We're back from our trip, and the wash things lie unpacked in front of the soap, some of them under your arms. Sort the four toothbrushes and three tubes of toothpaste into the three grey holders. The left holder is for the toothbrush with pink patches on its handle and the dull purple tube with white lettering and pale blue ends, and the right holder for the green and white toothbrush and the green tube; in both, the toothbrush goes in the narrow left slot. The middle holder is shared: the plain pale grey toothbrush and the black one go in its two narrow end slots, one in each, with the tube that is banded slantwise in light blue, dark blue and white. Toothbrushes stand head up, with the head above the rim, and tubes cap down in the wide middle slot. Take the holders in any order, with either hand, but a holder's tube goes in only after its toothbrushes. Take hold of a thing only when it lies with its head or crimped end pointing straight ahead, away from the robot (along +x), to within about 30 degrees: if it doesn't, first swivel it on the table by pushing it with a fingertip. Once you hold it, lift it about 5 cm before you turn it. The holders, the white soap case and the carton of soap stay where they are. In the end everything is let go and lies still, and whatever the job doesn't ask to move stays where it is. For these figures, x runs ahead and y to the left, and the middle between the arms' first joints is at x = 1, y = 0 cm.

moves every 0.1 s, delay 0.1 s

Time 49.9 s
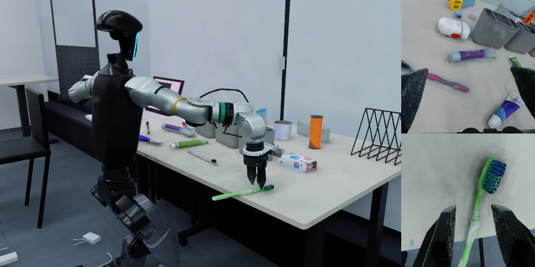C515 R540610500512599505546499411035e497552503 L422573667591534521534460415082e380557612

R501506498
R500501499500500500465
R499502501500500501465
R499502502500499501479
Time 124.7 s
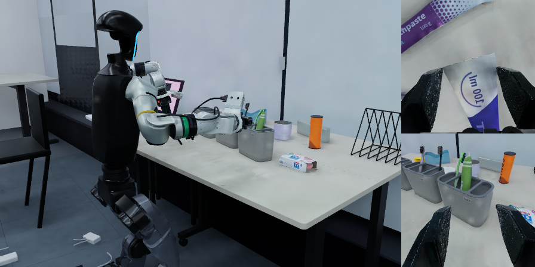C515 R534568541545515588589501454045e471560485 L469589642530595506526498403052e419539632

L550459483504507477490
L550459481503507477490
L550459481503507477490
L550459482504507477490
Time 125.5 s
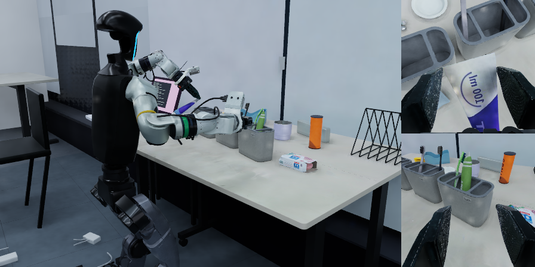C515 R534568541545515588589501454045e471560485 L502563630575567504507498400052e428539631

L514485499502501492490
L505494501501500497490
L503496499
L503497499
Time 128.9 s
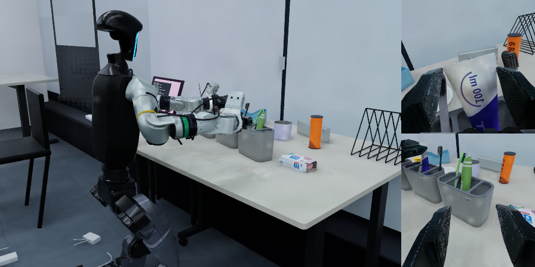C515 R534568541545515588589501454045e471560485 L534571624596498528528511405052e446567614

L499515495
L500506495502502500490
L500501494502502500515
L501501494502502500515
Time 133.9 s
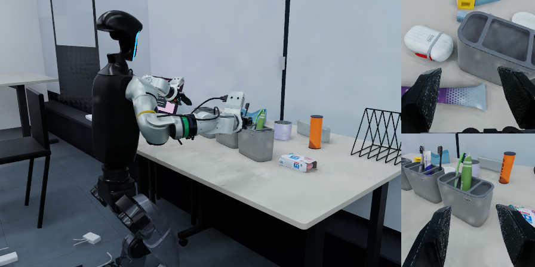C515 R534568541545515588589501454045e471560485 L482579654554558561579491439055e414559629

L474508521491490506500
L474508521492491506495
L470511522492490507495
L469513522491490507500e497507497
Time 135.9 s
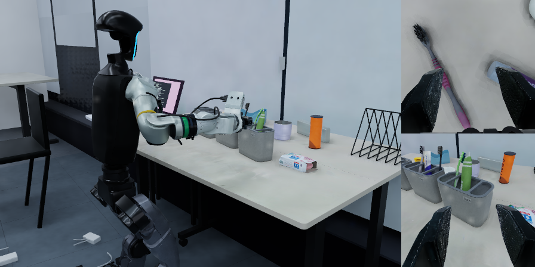C515 R534568541545515588589501454045e471560485 L446596679514587548597498476050e412560629

L492503504500499503500
L494501503
L496500502
L497500501
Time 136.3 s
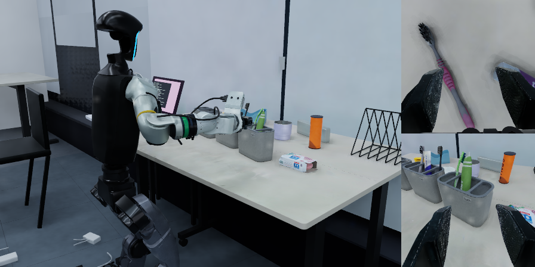C515 R534568541545515588589501454045e471560485 L444597680512587547597499477050e412559629

L497500501
L497499501
L498500501
hold
hold
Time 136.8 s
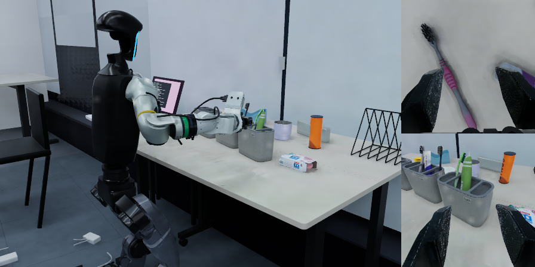C515 R534568541545515588589501454045e471560485 L444597680511587547597500477050e412559629

hold
hold
L500501500500499500483
L500504500500499500483
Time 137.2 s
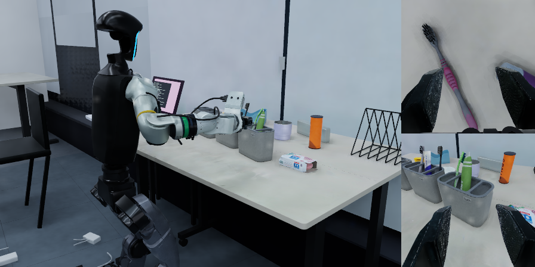C515 R534568541545515588589501454045e471560485 L444597680511587548597501477043e412559629

L500505501500499499474
L500508500499500499481
L500512500499500500479
L499515500499500500487
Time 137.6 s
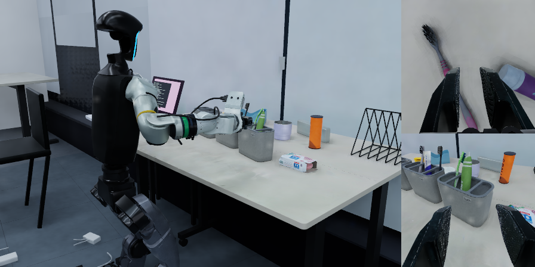C515 R534568541545515588589501454045e471560485 L443598681511587548597500477010e412560629

L499523499499500500490
L500531499
L501531499
L500527500
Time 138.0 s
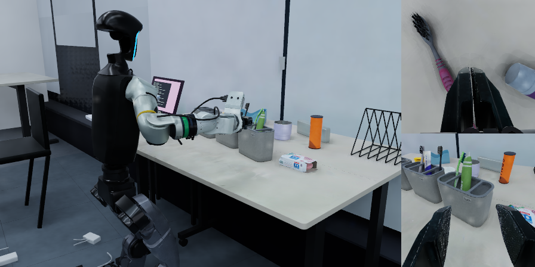C515 R534568541545515588589501454045e471560485 L443607681512588547597499477000e412562628

L490516498
L482508496
L477502495
L477499494
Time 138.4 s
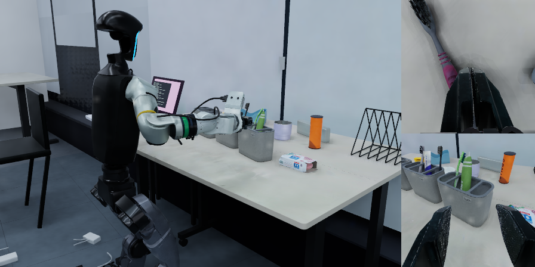C515 R534568541545515588589501454045e471560485 L437612680509587548597502478000e408564626

L476499493
L476499493
L476499493
L476499493
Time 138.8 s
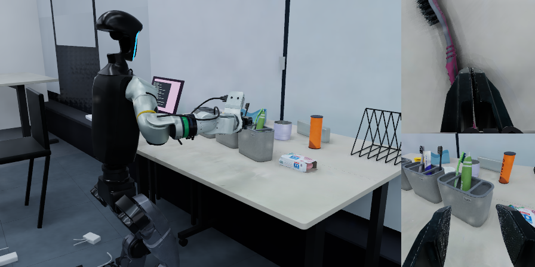C515 R534568541545515588589501454045e471560485 L427612678510587547597501477000e399564623

L479499494
L481499495
L489499498
L495499499
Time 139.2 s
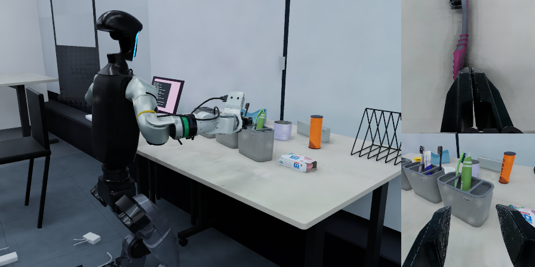C515 R534568541545515588589501454045e471560485 L420612676510588547597501477000e394562621

L504491501
L508484502
L497477511503502499514
L482473519507505498505
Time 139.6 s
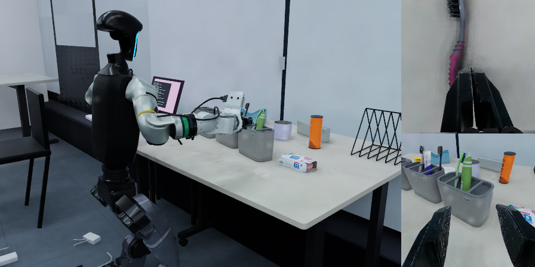C515 R534568541545515588589501454045e471560485 L423607678513587548597499475003e393560622

L472478523507505498513
L474484521506504498510
L479489518505502498508
L480493514504501499518
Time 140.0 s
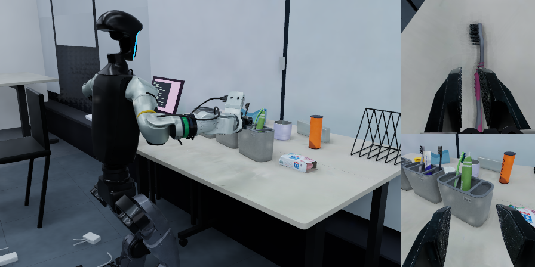C515 R534568541545515588589501454045e471560485 L415600685518582553595499469015e391554623

L483495512503500500518
L484495510502500500510
L487498507
L488498506501499501517
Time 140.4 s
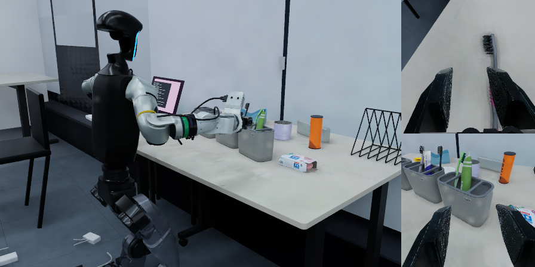C515 R534568541545515588589501454045e471560485 L411598688521581555595498468032e391552623

L489498505501499501517
L489497506501499501510
L489497506
L488497506501499501500
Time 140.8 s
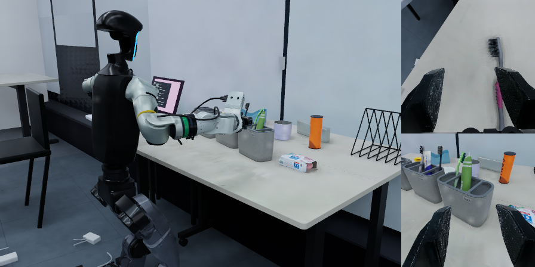C515 R534568541545515588589501454045e471560485 L410597690521580556594498467049e392551624

L489498504
L491499503
L494500502
L494500501
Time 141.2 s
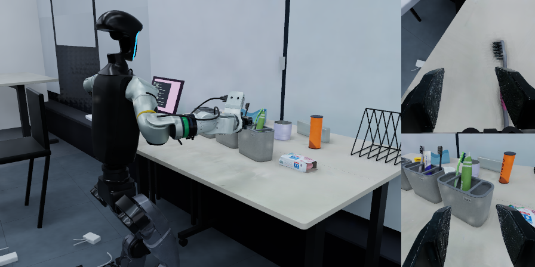C515 R534568541545515588589501454045e471560485 L408597691521580556594498467049e392550624

L494499501
L494500501
L497499501
L498499501
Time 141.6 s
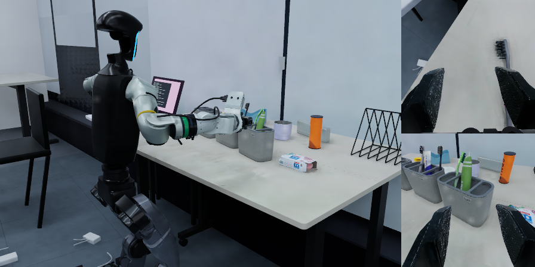C515 R534568541545515588589501454045e471560485 L407597691520580556595499468049e392550624

hold
hold
hold
L506493488505498499509
L513487477509495498509
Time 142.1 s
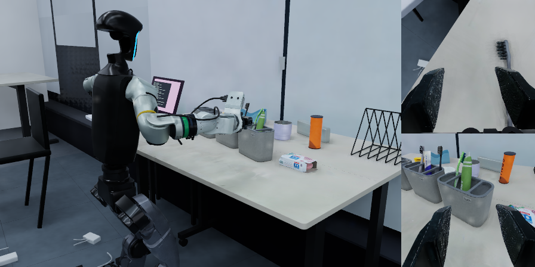C515 R534568541545515588589501454045e471560485 L406597690518580557595501469051e391551623

L526480479510498493506
L534470483513497490510
L526472478513495494509
L523476472512495495505
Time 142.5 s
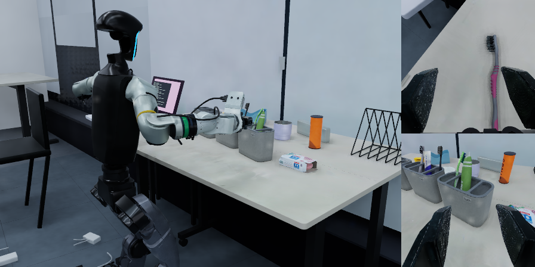C515 R534568541545515588589501454045e471560485 L411593681515572567597503475066e382555615

L523475472513495495500
L520477472512495496500
L518481473510495496500
L513486480507497497500
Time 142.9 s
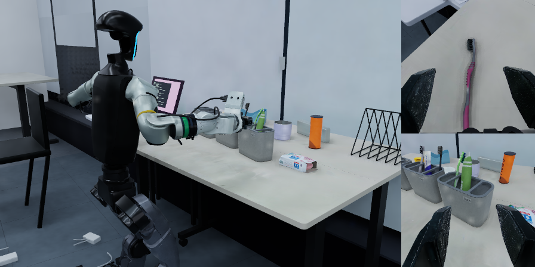C515 R534568541545515588589501454045e471560485 L418585672513561578598503481067e380562609

L510490483505497497500
L508493485504497498500e504514494
L508495485503498498500e505514495
L506497487503498499500
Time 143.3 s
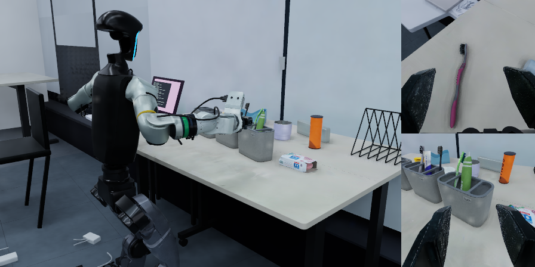C515 R534568541545515588589501454045e471560485 L422581667512555583599500485067e381566607

L504499489
L504500490502499499500
L504499491
L504499491502499499500
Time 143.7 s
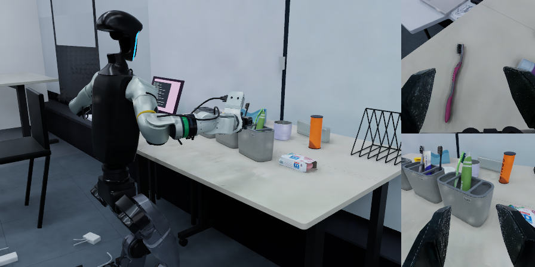C515 R534568541545515588589501454045e471560485 L424580664512553584599501486067e382568607

L504498492
L502500494
L501502497
L500503497
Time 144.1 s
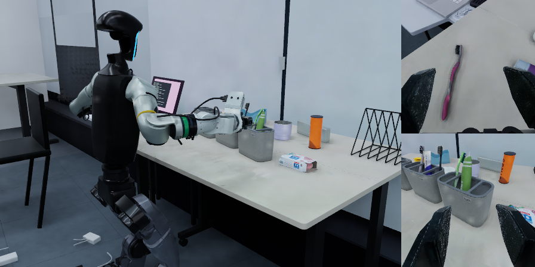C515 R534568541545515588589501454045e471560485 L424579663511551586599501487067e382569606

L500503497
L500503498
L500503498
L500503498
L500502499
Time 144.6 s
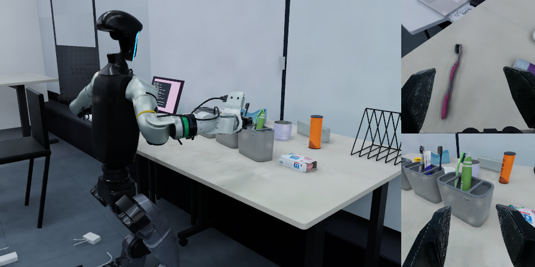C515 R534568541545515588589501454045e471560485 L424579662511551585599501487067e382569606

hold
hold
hold
L497509499495501501488
L494518498491504502488
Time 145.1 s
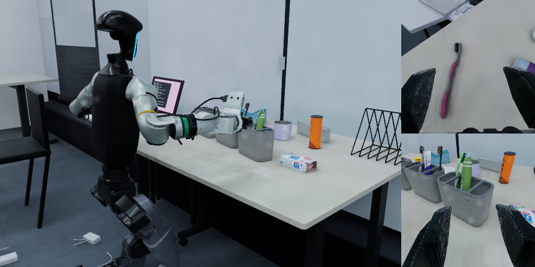C515 R534568541545515588589501454045e471560485 L424580662511552585599501487062e381569606

L492526498486506503474
L492527498485508503480
L492528498484508502472
L492528497484508502481
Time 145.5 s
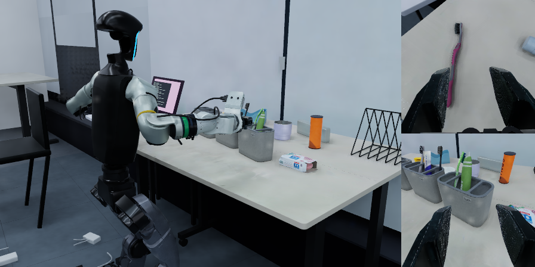C515 R534568541545515588589501454045e471560485 L421590661515567573598502479030e379566605

L492529498484508503477
L491531497484508503485
L494535498489505502488
L496537499495502501500
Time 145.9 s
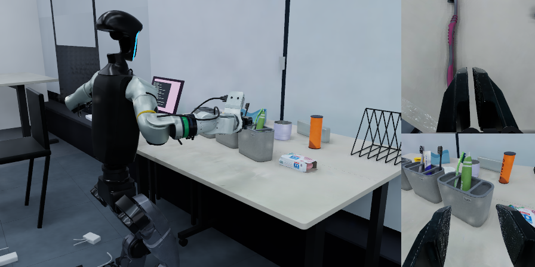C515 R534568541545515588589501454045e471560485 L418601660519579558595499470000e379565605

L498533500
L498528501
L491515504
L483506506
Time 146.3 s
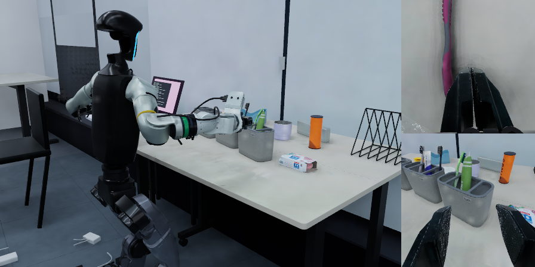C515 R534568541545515588589501454045e471560485 L418611660519580557595499470000e379568603

L476500509
L473497512
L476497513
L479497513
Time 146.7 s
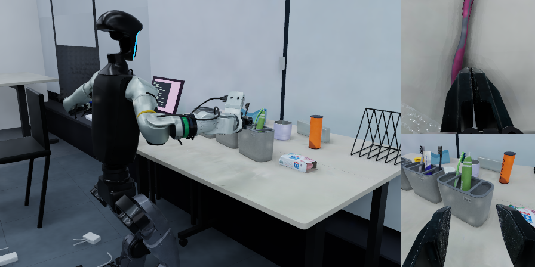C515 R534568541545515588589501454045e471560485 L411612662520580557595498469000e377566602

L487497510
L493497506
L502487500
L507477496
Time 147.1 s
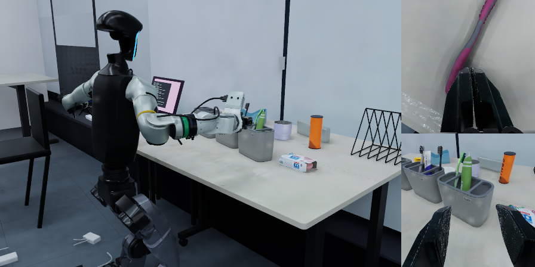C515 R534568541545515588589501454045e471560485 L407611664519579558595499470000e377563604

L516477507497505501514
L522482522494509502506
L520488530492509503500
L516497528490508504509
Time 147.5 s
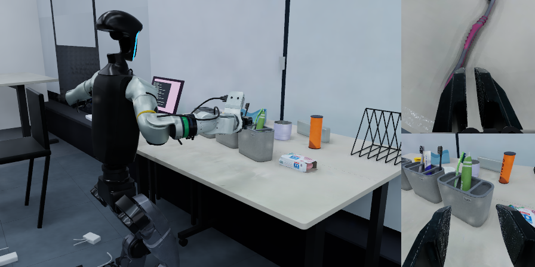C515 R534568541545515588589501454045e471560485 L414603671522581554592501461003e381558612

L513500526490507504513
L507502524491506505508
L501505518492504505500
L497506514493503506519
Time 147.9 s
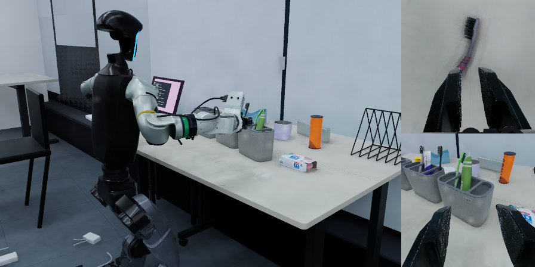C515 R534568541545515588589501454045e471560485 L422601680527586544588497452015e392553624

L496504512495503506519
L494502510496502506511
L493501509497501505500
L495502507497501504500
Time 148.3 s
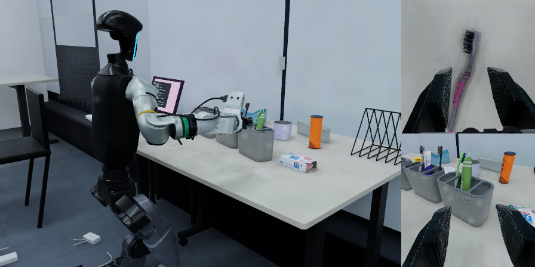C515 R534568541545515588589501454045e471560485 L424601685526588539585498448034e401551628

L496501507497501504500
L496500507498501503500
L496499508499501503500
L495500506499500503500
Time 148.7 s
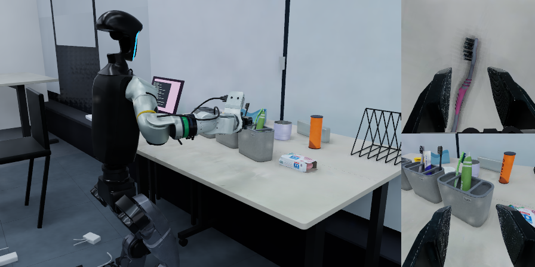C515 R534568541545515588589501454045e471560485 L425601686526590536584497446034e407550630

L495499505
L494499502
L496498501
L499497501
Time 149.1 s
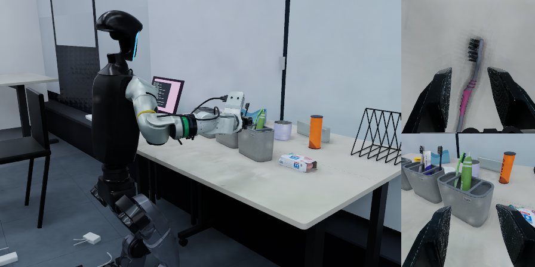C515 R534568541545515588589501454045e471560485 L424602687524591535584499445034e411550631

L500496502
L499497502
L498499501
hold
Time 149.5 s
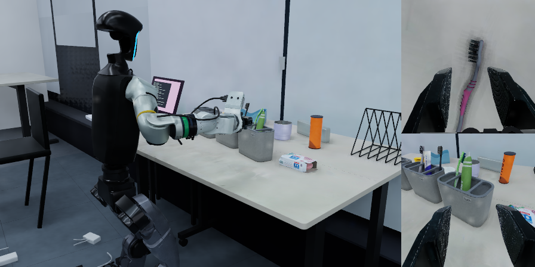C515 R534568541545515588589501454045e471560485 L424601688524591535584499446034e411550631

hold
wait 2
L503503499500505500500
L505506497500509500500
L504517497500510501500
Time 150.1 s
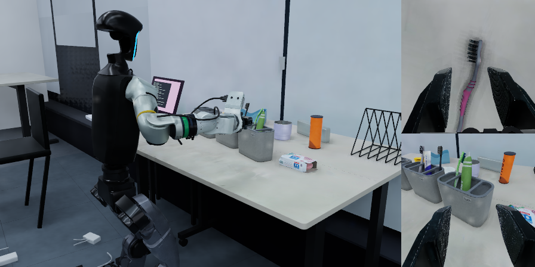C515 R534568541545515588589501454045e471560485 L425602688526590534582499443034e411550631

L505526496500510501500
L503526498500506500500
L499522500
L497513500
